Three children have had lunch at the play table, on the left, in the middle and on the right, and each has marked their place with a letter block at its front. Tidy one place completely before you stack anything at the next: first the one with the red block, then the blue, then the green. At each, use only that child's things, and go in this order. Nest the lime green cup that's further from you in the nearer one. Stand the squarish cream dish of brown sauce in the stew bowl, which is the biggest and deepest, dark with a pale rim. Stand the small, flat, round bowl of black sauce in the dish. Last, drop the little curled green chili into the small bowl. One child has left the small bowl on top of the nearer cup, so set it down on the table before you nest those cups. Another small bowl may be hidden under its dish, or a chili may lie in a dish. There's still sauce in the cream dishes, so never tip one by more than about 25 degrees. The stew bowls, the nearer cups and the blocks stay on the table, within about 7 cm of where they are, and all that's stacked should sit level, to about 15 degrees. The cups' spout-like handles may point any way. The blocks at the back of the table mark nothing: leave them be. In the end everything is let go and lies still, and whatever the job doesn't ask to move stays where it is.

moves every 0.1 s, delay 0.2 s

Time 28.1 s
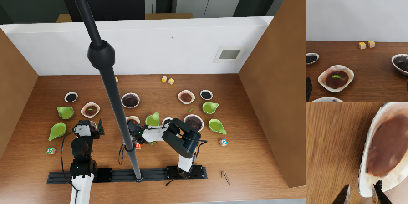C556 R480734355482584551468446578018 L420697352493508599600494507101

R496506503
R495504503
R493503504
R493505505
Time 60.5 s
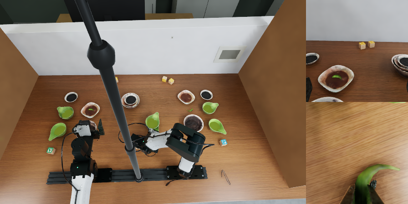C556 R506743336514588545595501470010 L420697352493508599600494507101

R501501498498500500490
R491485503501500505490
R482468507503500510490
R481451514503498508490
R479438522503497507490
R476433532504494505490
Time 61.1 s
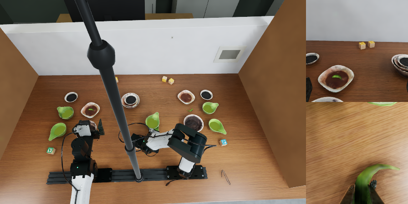C556 R506740336514589544595500470010 L420697352493508599600494507101

R474433537505492505491
R473445540505491504490
R473455540505491503490
R475465539504491501490
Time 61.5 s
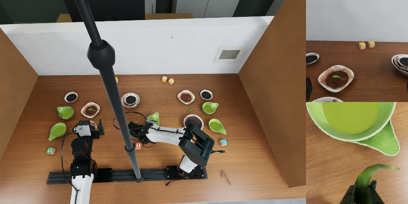C556 R501723345511588547596503472010 L420697352493508599600494507101

R483478526502492500490
R483485528501493500491
R479488533502493501490
R473488541503493502490
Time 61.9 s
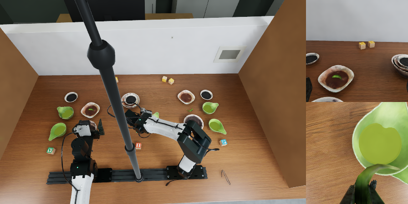C556 R495715355508586550598504479010 L420697352493508599600494507101

R479488531502494502491
R478487531502494502491
R475487536503493502491
R472488543504493502490
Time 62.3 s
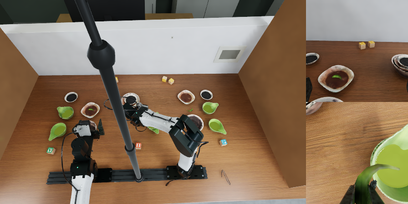C556 R490716365507586550598502483010 L420697352493508599600494507101

R479488532503494502491
R479488532503494502491
R476486537504494503490
R473487544504494503490
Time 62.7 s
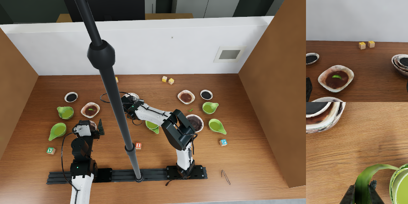C556 R485716375506585552599501487010 L420697352493508599600494507101

R480488533503495502490
R479488533503494502490
R476486536504493502491
R474487543504493502491
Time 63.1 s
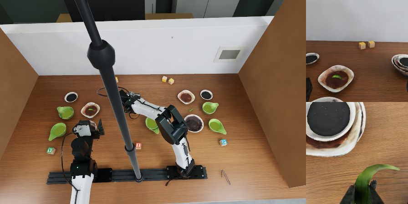C556 R479717385504585553600501491010 L420697352493508599600494507101

R482489532502495502490
R483495530502494501491
R481500532503494501491
R478503536503493502490
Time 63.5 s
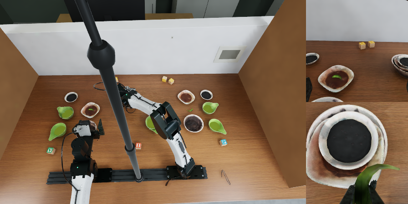C556 R473717396501583555600501496010 L420697352493508599600494507101

R484501528503494502491
R488501522502495502491
R489500518503496502491
R488501517503496503491
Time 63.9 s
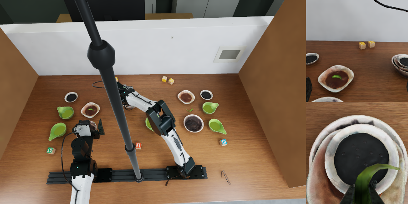C556 R469723404500583555600499500010 L420697352493508599600494507101

R491503514502497503491
R493500514502497503491
R494497512502498503491
R495495510502498503491
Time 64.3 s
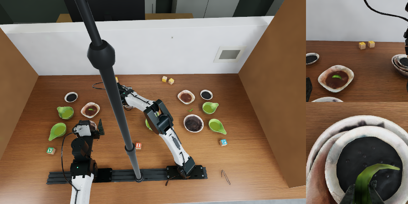C556 R467728406499583555600499503010 L420697352493508599600494507101

R495496508502499503491
R496497507502499502491
R498501505
R499501505
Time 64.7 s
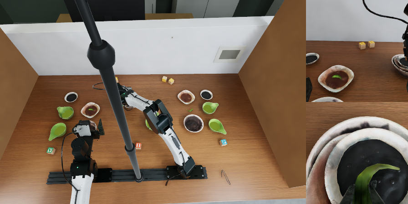C556 R466729407498583556600500503010 L420697352493508599600494507101

R500500504
R500500503
R500500503
R500500503
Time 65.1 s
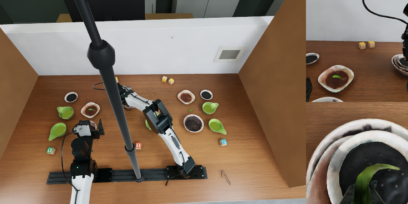C556 R466729408498582557600500503010 L420697352493508599600494507101

R500500503
R500499503
R501499502
R500499502
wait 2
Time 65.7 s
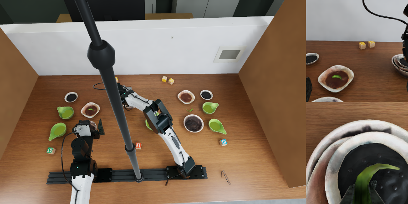C556 R466730408498582557600500504010 L420697352493508599600494507101

hold
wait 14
R499499500500500500515
R499499500500500500515
R500499500500500500511
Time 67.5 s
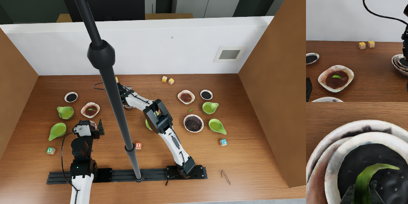C556 R466730409497582557600500504011 L420697352493508599600494507101

hold
hold
hold
R496476504504500504500
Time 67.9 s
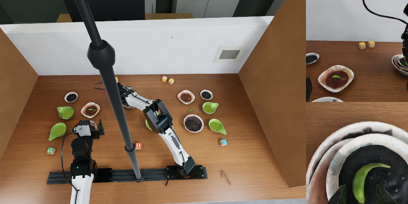C556 R466729409497582557600501504023 L420697352493508599600494507101

R492451509507500507500
R507449505504500505500
R523452499501499502500
R532461496498499500500
R540471494497499498500
R543483491496498497500
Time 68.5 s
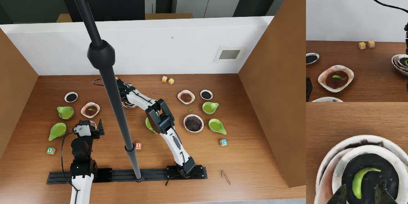C556 R468721410495582558600503504023 L420697352493508599600494507101

R546491488494497496500
R534491489496497498500
R533489489496497498500
R536488488496497498500
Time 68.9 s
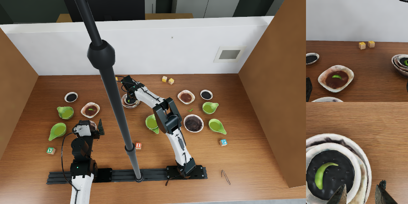C556 R482719409499585553600499503023 L420697352493508599600494507101

R542487487495497498500
R534487490496497498500
R534488490496497498500
R536490488496496498500
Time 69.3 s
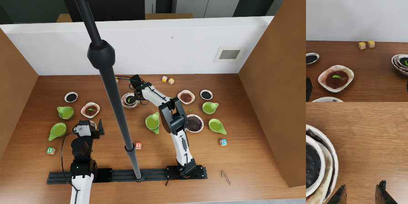C556 R493718408501588548600497504023 L420697352493508599600494507101

R541492485494496497500
R534490488496497498500
R533490489497497498500
R535491487496496498500
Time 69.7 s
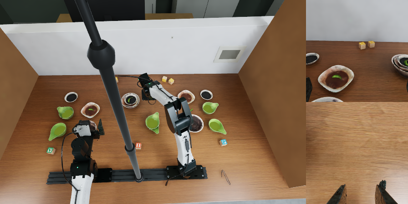C556 R505718406503590543600494505023 L420697352493508599600494507101

R540492485494496497500
R533491488496497498500
R533491488497496498500
R535492486496496498500
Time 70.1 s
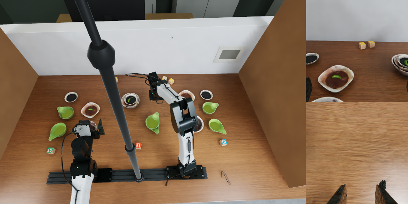C556 R517718405506592538599491506023 L420697352493508599600494507101

R540493484494496497500
R532492487496497498500
R531493488496496498500
R534493486496495498500
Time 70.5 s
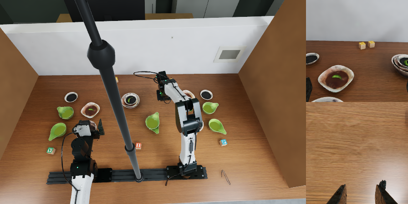C556 R529718403509594533599488507023 L420697352493508599600494507101

R539493485495495497500
R531492486496496498500
R530492487496496498500
R533492487496496498500
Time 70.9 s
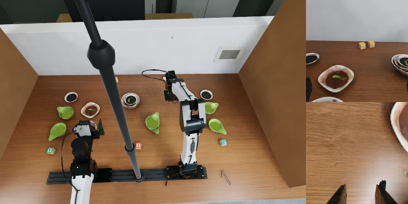C556 R541718401511596527599486509023 L420697352493508599600494507101

R539492487496496497500
R531491490497497498500
R529491490497496498500
R532491491497496497500
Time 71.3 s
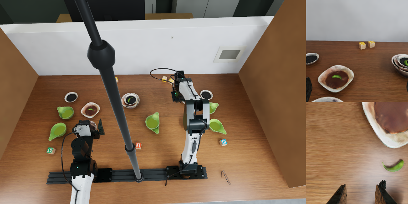C556 R553719399513597521598484510023 L420697352493508599600494507101

R538490492496496497500
R530490495498496498500
R531492496498496497500
R533496494496496497500
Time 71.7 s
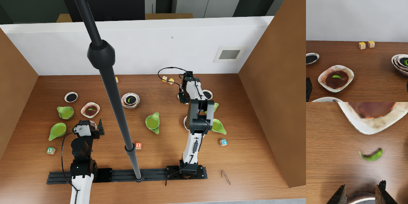C556 R564718396516597516598482512023 L420697352493508599600494507101

R539497493494496496500
R532499494495497496500
R532502494494496496500
R532503493494496496500
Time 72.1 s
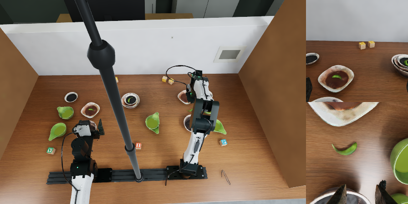C556 R576716395517598513597481514023 L420697352493508599600494507101

R532503494494496496500
R531502492494497496500
R519500495496497497500
R510505496496498498500
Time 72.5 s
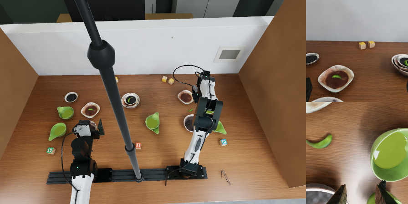C556 R586718394520598509596479517023 L420697352493508599600494507101

R505510496496498499500
R504513496496499499500
R504509495497499499500
R504508496
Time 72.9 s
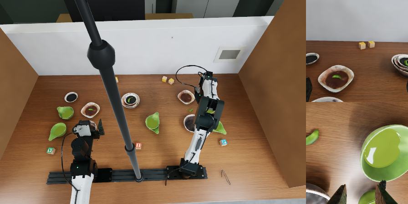C556 R589719393520598506596479519023 L420697352493508599600494507101

R503509496
R503512494497500500500
R502515491495500500500
R502517491495500500500
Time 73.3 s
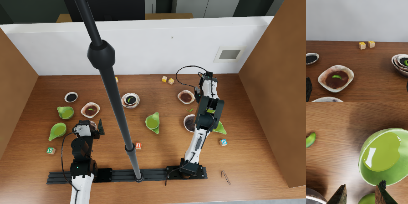C556 R590721394521598507596478520023 L420697352493508599600494507101

R501514491496500500500
R501510491497500500500
R501508491496500500500
R501508491496500500500
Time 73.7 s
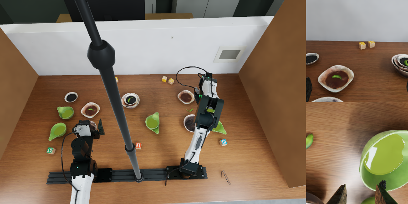C556 R590723394521598505596479520023 L420697352493508599600494507101

R501507491497500500500
R501506491
R501505492
R501501496
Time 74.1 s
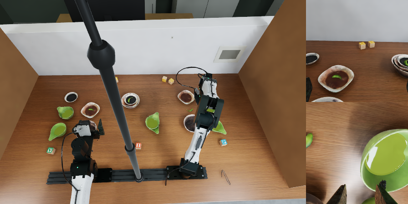C556 R590724394520598504596479520023 L420697352493508599600494507101

hold
hold
hold
hold
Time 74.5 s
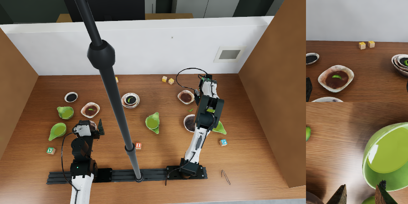C556 R590725392520598502596480521023 L420697352493508599600494507101

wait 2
R503506501
R505513501
R506516500
R504514499
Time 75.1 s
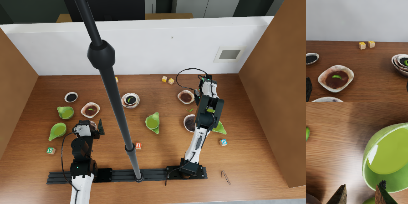C556 R591726392521598503596479520023 L420697352493508599600494507101

R502515499
R501517499
R501519498
R501519498
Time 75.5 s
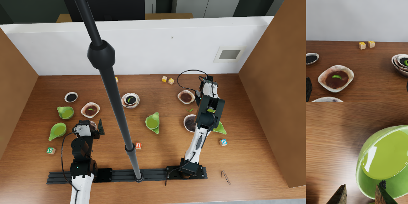C556 R593728393521598505596478520023 L420697352493508599600494507101

R501518498
R501517499
R500515499
R500513498
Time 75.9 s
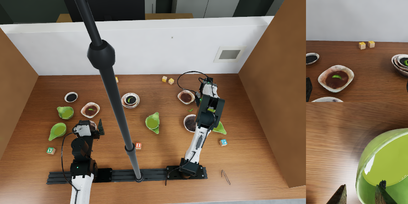C556 R593732393521598504596478520023 L420697352493508599600494507101

R499511498
R499510498
R499509499
R499509499
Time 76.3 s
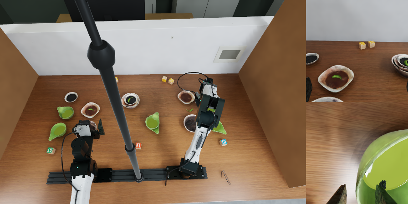C556 R594733393521598504596478520023 L420697352493508599600494507101

R499509499
R499507499
R499503500
hold
hold
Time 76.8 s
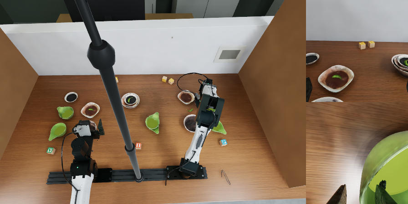C556 R593735392521598502596479521023 L420697352493508599600494507101

hold
R500500501500500500476
R500500501500500500476
R499500501500500500494
R498500501500500501494
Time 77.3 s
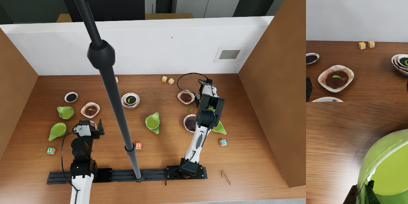C556 R594735392521598502596479520006 L420697352493508599600494507101

R498500501500500501495
R501478509505500499495
R504456518510500497495
R503445503508500498495
R503436488507500498495
R504440474506500498495
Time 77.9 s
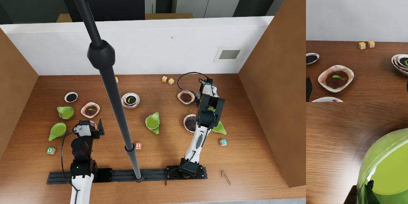C556 R594733392521598502596479520006 L420697352493508599600494507101

R507451468507500497495
R506466463503499498495
R505480459
R506486458
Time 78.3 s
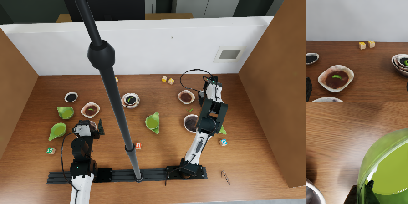C556 R595720384522597505596478519006 L420697352493508599600494507101

R506487459503499498495
R507487465504499498495
R505488471503498498495
R504490476503498498495
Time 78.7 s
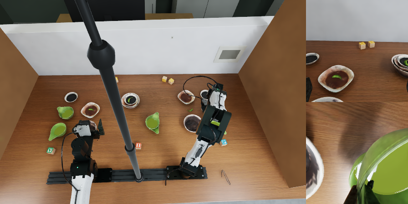C556 R596719369521598502596479519006 L420697352493508599600494507101

R503491481503498498495
R502490488504498498495
R502493494503499498495
R501496498503499499495
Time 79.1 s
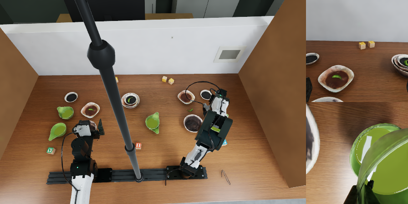C556 R598720361521598501596479520006 L420697352493508599600494507101

R500498499
R500497499
R500498499501500499495
R500499500
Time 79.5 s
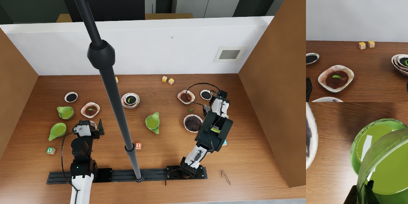C556 R598721360521598502596479520006 L420697352493508599600494507101

R501502500501500500495
R500504499
R499504498
R499501498
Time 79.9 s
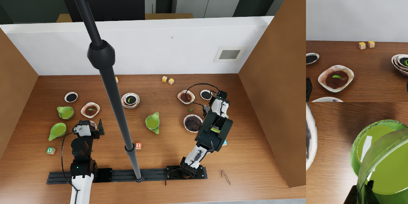C556 R598722360521598502596479520006 L420697352493508599600494507101

hold
hold
hold
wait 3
R501498500
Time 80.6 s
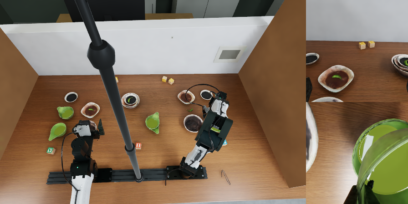C556 R598723360521598501596480521006 L420697352493508599600494507101

R501498500
R501497500
R500497500
R500497501
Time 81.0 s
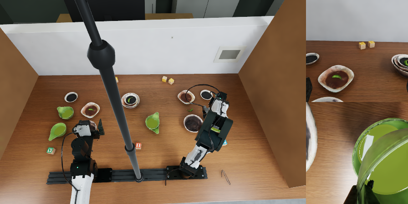C556 R598723359521598502596480521006 L420697352493508599600494507101

R500497501
R500497501
R500497501
R500498501
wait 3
R500505500
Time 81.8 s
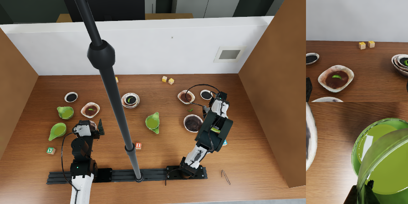C556 R598723359521598502596479520006 L420697352493508599600494507101

R500510500
R500514499
R499512497
R499512497
R499513498
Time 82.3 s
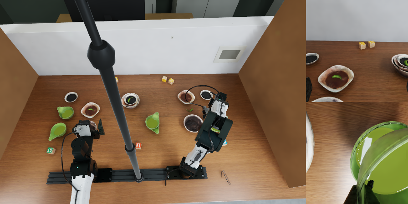C556 R598724360522598504595478520006 L420697352493508599600494507101

R499515498
R499516497
R498518497497500501495
R498516496496500502495
